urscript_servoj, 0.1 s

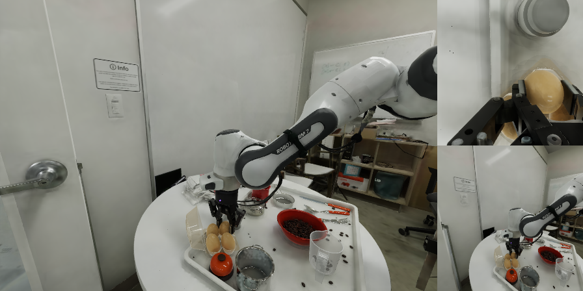R joints 4 77 19 -57 -26 131 -70, 722 199 49, 0 0 -100, -99 -11 0, 43. Camera 411 615 480, 62 -74 -25, -76 -64 2
servoj([0.0640, 1.3514, 0.3387, -0.9971, -0.4537, 2.2930, -1.2247])
rq_move(130)

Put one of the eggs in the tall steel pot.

servoj([0.0505, 1.3198, 0.3453, -1.0424, -0.4515, 2.2996, -1.2231])
rq_move(247)
